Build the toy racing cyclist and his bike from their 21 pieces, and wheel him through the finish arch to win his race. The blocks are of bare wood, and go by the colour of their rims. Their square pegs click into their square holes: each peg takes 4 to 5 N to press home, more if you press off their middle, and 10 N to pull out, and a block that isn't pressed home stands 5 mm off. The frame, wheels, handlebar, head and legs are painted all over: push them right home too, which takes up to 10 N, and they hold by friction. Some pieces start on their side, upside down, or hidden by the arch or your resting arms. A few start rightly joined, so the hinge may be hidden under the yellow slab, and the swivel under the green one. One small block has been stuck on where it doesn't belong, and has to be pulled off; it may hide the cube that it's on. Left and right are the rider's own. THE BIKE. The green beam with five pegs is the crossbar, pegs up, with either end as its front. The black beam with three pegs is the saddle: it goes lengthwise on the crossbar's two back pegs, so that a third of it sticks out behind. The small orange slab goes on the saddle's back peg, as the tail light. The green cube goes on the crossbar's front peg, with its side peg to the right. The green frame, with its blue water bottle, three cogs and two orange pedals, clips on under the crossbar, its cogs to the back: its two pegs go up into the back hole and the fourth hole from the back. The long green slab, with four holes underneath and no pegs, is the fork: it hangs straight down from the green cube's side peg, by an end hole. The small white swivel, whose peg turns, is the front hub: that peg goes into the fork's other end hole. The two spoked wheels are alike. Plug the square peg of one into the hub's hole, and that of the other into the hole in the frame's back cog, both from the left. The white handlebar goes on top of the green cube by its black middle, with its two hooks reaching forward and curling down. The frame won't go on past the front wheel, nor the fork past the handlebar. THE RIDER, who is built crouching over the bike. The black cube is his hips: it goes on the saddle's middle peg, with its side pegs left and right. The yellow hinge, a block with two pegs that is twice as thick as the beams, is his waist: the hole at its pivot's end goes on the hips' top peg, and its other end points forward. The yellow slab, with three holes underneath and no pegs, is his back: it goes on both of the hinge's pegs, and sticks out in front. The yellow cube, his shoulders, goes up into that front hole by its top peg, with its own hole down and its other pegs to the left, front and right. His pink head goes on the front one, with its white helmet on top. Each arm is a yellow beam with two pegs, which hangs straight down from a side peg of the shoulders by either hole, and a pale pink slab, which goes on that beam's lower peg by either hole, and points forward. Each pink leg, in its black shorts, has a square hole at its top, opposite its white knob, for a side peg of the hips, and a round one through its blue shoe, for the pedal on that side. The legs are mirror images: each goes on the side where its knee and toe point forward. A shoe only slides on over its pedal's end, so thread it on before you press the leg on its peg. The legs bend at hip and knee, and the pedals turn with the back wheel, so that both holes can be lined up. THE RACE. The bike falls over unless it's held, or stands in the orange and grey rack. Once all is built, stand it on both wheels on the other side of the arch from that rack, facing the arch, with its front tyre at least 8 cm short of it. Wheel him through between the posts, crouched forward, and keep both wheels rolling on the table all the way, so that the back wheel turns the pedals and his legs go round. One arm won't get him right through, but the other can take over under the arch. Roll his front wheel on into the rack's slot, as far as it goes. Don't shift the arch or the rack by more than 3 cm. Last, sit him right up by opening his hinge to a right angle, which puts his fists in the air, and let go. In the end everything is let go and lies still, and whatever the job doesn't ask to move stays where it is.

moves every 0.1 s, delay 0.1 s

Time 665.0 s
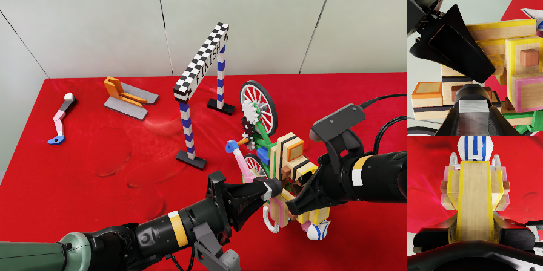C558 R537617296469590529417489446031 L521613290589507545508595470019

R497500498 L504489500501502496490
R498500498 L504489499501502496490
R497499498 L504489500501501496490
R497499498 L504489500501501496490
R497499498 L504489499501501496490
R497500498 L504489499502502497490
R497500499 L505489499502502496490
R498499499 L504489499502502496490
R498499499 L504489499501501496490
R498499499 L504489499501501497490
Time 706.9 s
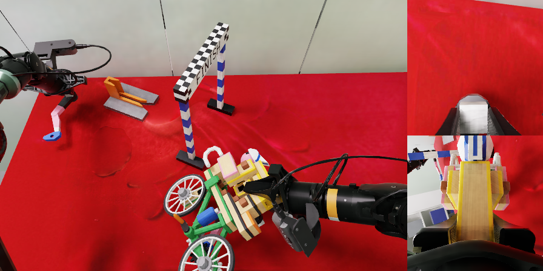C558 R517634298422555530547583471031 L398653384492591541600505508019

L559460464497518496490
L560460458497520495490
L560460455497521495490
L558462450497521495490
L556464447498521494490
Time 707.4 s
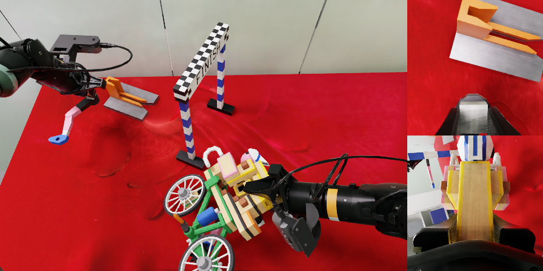C558 R517634298422555530547583471031 L423638368508594534598499480019

L553466443498522494490
L551468441498523493490
L552471440499523492490
L553474440499523491490
L559477446500523488490
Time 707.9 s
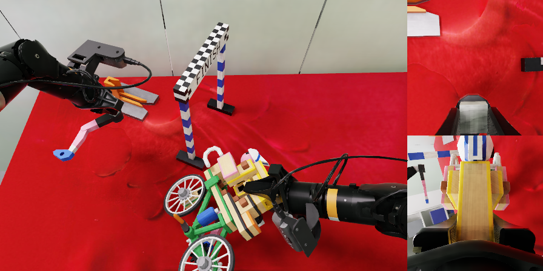C558 R517634298422555530547583471031 L446626344526594524586490450019

L564480452500523485490
L569481455501522482490
L571481456501522481490
L570478454501521480490
L568476452501521479490
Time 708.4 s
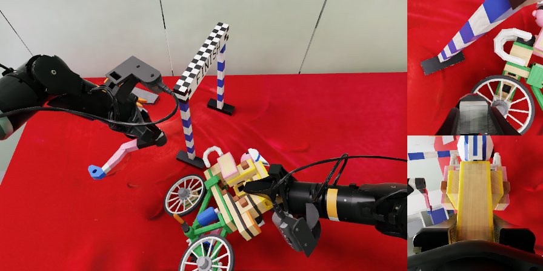C558 R517634298422555530547583471031 L477618323553584510558473423019

L562474449501519479490
L557473448501518479490
L546475454500515481490
L538477461500512483490
L528486472500507488490
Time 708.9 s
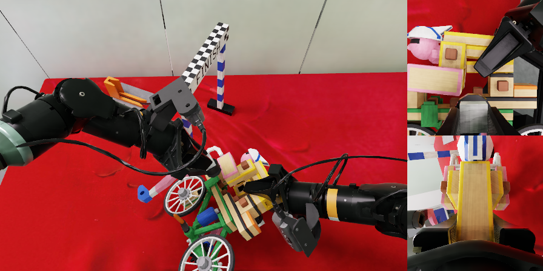C558 R517634298422555530547583471031 L499611304571570494529462412019

L521494480501504491490
L515502489501501494490
L512507495501499496490
L508506499501498497490
L506505501500498498490
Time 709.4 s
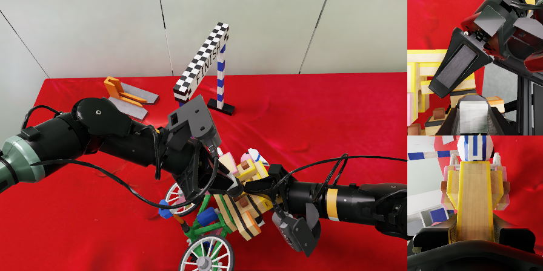C558 R517634298422555530547583471031 L506611295576563488519461410019

L503502503
L502500503
L502500503
L501499503
L501499503
L501499503
L501499503
L501499503
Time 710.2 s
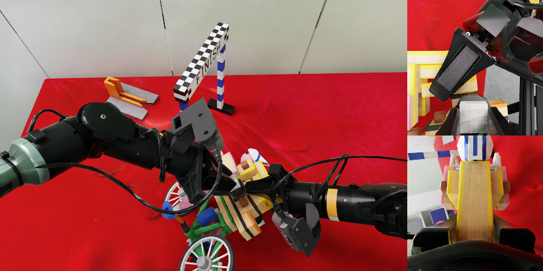C558 R517634298422555530547583471031 L507612296577563489520461410019

L501499503
L500499502
L500500502
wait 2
L500501502
L500502502
L500503503
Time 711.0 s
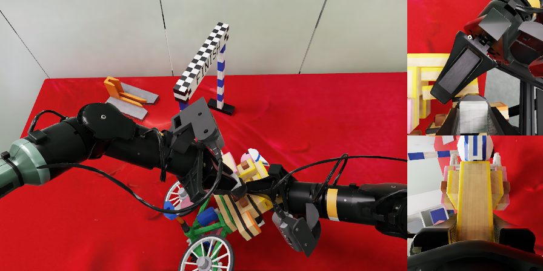C558 R517634298422555530547583471031 L508612296578562490520461410019

L500503503
L501503502
L501503501
L501503501
L501503500
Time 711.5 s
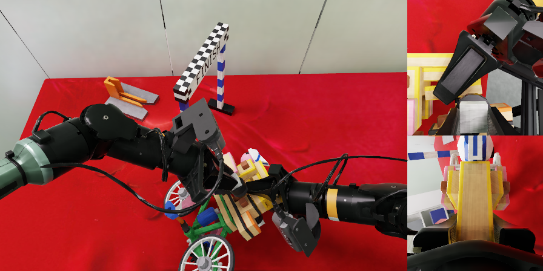C558 R517634298422555530547583471031 L508613297578562490521461410019

L501502499
L501502499
L502502499
L502502499
L502502499
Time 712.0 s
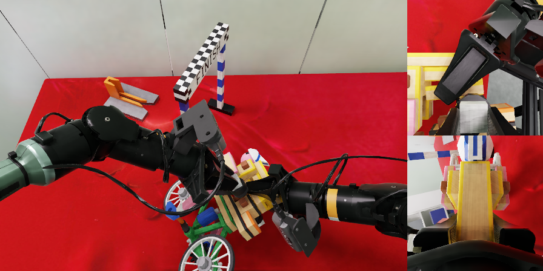C558 R517634298422555530547583471031 L508614297578562490521461410019

L501502499
L501502499
L502502498
L502502498
L502502499
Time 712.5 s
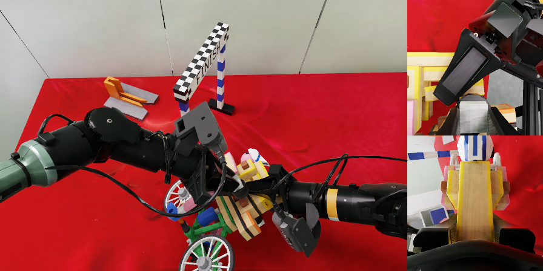C558 R517634298422555530547583471031 L509615296578562490521461410019

L501503499
L501503499
L502503498
L502502498
L502502498
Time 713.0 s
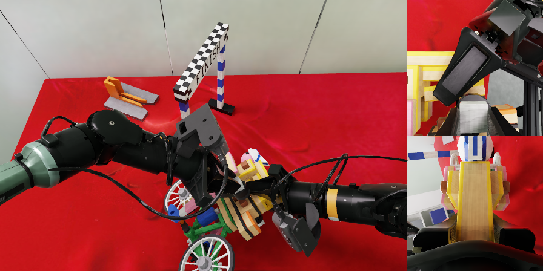C558 R517634298422555530547583471031 L509616296578562490521461410019

L502502499
L501502499
hold
hold
hold
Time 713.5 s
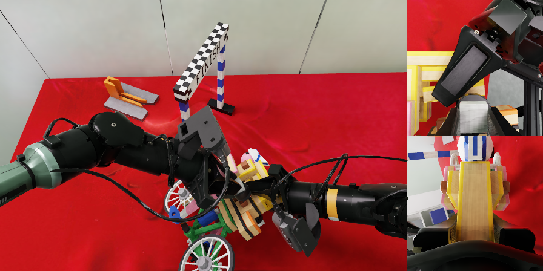C558 R517634298422555530547583471031 L510616296578562490521461410019

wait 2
L501501500
L500502499499498501490
L499503499499497502490
L498503498498495502490
L496501498498493503490
L495500497498493503490
L495500498498494503490
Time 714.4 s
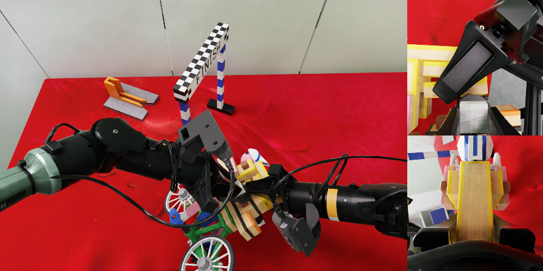C558 R517634298422555530547583471031 L510618295577564493526459412019

L496501498499496502490
L497502499
L498500499
L498499499
L499498499
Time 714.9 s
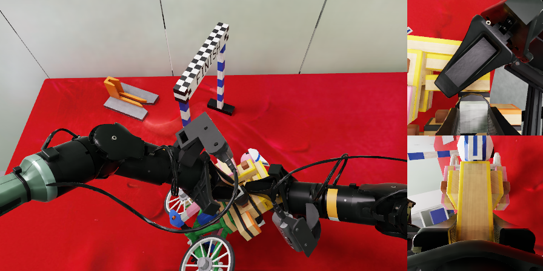C558 R517634298422555530547583471031 L509619295576565495531458415019

L498498499
L498498499
L498498500
L499498500
L499497500
L498498500
L498497500
L498497500
L499498500
L499497500
L498497500
L498497500
L499498500
L499497500
L498497500
L498498500
L498498500
L498497500
L498497500
L498497500
L498497500
L498497500
L499498500
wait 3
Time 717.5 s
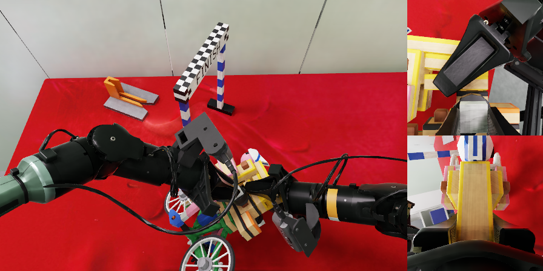C558 R517634298422555530547583471031 L509618294576565496531459414019

hold
L500500500
L500501499
hold
L501502499
L501503499
L501503499
L501503499
L502503499
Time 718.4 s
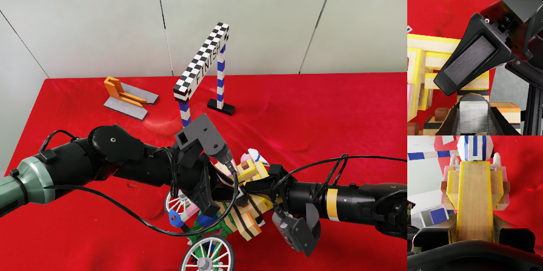C558 R517634298422555530547583471031 L509619294575566496531459414019

L502504498
L502503499
L502503499
L502502499
L502502499
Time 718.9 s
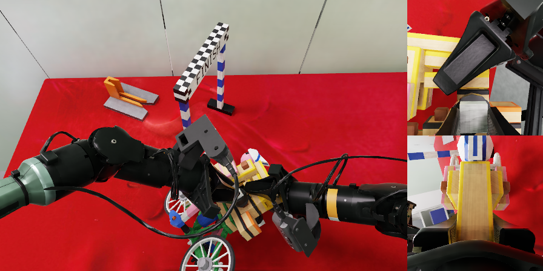C558 R517634298422555530547583471031 L509619294575566496531459414019

L502502500
L502501500
L502501500
L502502500
L502502500
L502501500
L502501500
L502502500
L502502500
L502501500
L502502500
L502502500
L502502500
L502502500
L502501500
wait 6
